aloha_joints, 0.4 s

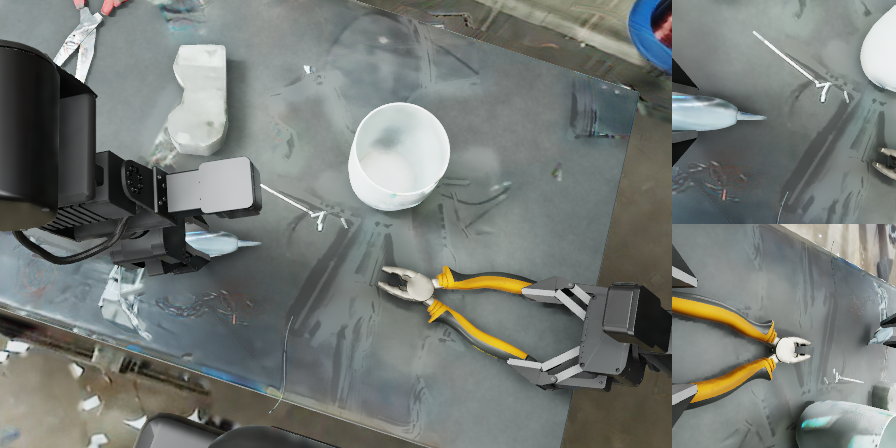R joints -2 -54 21 -113 -11 17 68, 338 -170 29, -5 74 -67, 100 6 0, 71. L joints 85 110 66 -135 77 55 3, 308 191 40, 14 -31 -94, -91 -41 0, 26. Camera 148 50 860, 27 1 -96, 31 -95 8
[1.489, 1.926, 1.150, -2.365, 1.343, 0.959, 0.045, 0.25, -0.030, -0.943, 0.359, -1.976, -0.195, 0.289, 1.190, 0.67]

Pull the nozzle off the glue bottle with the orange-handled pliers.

[1.489, 1.926, 1.150, -2.365, 1.343, 0.959, 0.045, 0.00, -0.113, -0.878, 0.424, -2.029, -0.155, 0.417, 1.190, 0.89]
